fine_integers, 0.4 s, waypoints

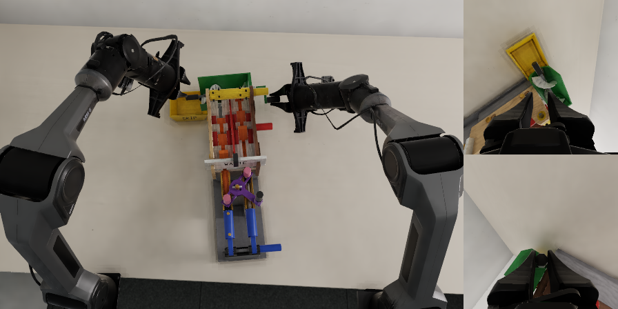R 472 -69 57, 31 67 -67, -86 -10 -50, 15. L 436 152 149, 28 -35 -89, 88 -29 39, 21. Camera -3 12 840, 38 3 -93, 5 -100 -1
47176,-6945,5654,-18692,13704,2068,1491,43630,15152,14869,22061,15154,443,2054

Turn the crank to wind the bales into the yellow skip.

47265,-6731,6762,-18499,13630,2010,1390,43628,15154,14863,22070,15170,423,2018
